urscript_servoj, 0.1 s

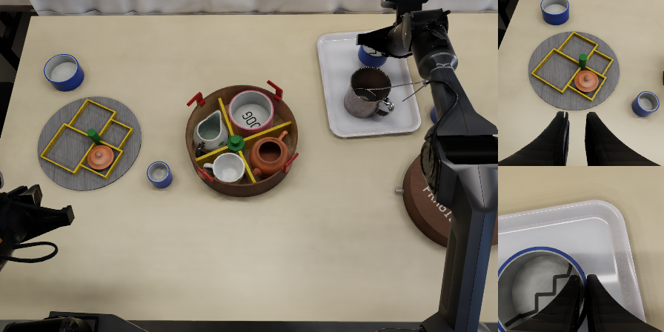R joints 1 142 -124 -4 46 8, 609 -287 67, 49 -4 -87, -6 -100 1, 7. L joints 7 35 -36 -1 49 1, 198 320 245, 73 10 -68, 13 -99 -1, 15. Camera 8 -16 849, 37 3 -93, 3 -100 -1
servoj([0.0213, 2.4811, -2.1603, -0.0707, 0.7995, 0.1404]) # right
rq_move(238) # right
servoj([0.1148, 0.6139, -0.6219, -0.0211, 0.8598, 0.0238]) # left
rq_move(218) # left

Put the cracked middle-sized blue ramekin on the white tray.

servoj([0.0175, 2.4805, -2.1472, -0.0618, 0.7844, 0.1349]) # right
rq_move(255) # right
rq_move(220) # left
